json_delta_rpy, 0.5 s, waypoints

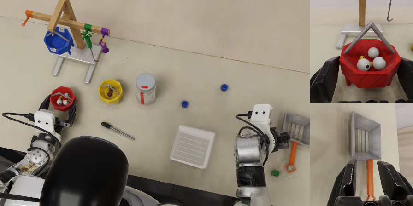R 305 -377 53, 47 -64 -61, -5 -71 70, 26. L 271 219 37, 99 2 -12, 2 -100 -2, 64. Camera -22 -115 992, 34 8 -94, 24 -97 0

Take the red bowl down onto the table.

{"right": {"position": {"x": 0.0, "y": 0.2, "z": 0.0}, "grip": 0.31}, "left": {"position": {"x": 0.0, "y": -0.5, "z": 0.2}, "rotation": {"roll": -0.1, "pitch": 0.0, "yaw": 0.5}, "grip": 1.00}}
